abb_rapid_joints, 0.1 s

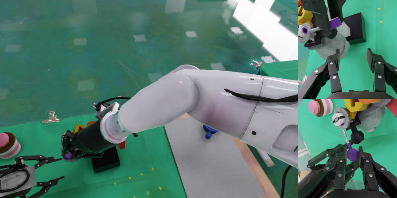R joints 102 -71 -90 67 99 47 -28, 489 97 230, 20 60 -77, -30 -71 -63, 21. L joints -68 37 63 -70 -119 -42 -160, 471 140 174, 40 -63 -67, -90 -12 -43, 49. Camera 220 -48 763, 63 -19 -75, -20 -98 7
T_ROB_R: MoveAbsJ [102.1,-71.1,-90.0,67.4,98.6,46.6,-28.1], vmax, fine, tool0;
T_ROB_R: g_MoveTo 21.3;
T_ROB_L: MoveAbsJ [-67.8,37.4,62.9,-69.7,-118.9,-42.1,-160.3], vmax, fine, tool0;
T_ROB_L: g_MoveTo 49.1;

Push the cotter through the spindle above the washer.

T_ROB_R: MoveAbsJ [102.3,-70.6,-90.9,69.6,96.6,45.0,-25.6], vmax, fine, tool0;
T_ROB_R: g_MoveTo 7.2;
T_ROB_L: g_MoveTo 50.4;
